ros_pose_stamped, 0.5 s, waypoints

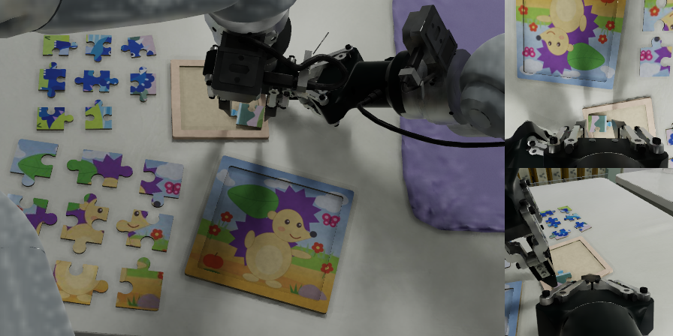R 626 48 13, 39 73 -57, 88 -47 0, 0. L 577 72 30, 19 -9 -98, 20 98 -5, 37. Camera 6 195 851, 52 -13 -85, -7 -99 11
right_pose: {position: {x: 0.6262, y: 0.0480, z: 0.0127}, orientation: {x: -0.760, y: -0.453, z: -0.399, w: 0.240}}
right_gripper: {position: 0.0000}
left_pose: {position: {x: 0.5773, y: 0.0718, z: 0.0305}, orientation: {x: 0.097, y: 0.990, z: -0.035, w: 0.097}}
left_gripper: {position: 0.0373}

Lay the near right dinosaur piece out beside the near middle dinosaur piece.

right_pose: {position: {x: 0.6262, y: 0.0465, z: 0.0108}, orientation: {x: -0.762, y: -0.453, z: -0.396, w: 0.239}}
left_pose: {position: {x: 0.5773, y: 0.0674, z: 0.0254}, orientation: {x: 0.100, y: 0.989, z: -0.035, w: 0.102}}
left_gripper: {position: 0.0362}
